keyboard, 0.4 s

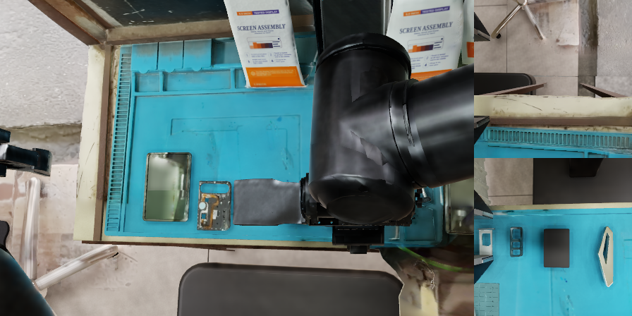R -8 705 57, 0 100 -1, 4 1 100, 40. L -445 633 128, 0 100 0, 100 0 -4, 77. Camera 726, -22 96 19, 97 23 0

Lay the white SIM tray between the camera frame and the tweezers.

R> d12 r54 w37
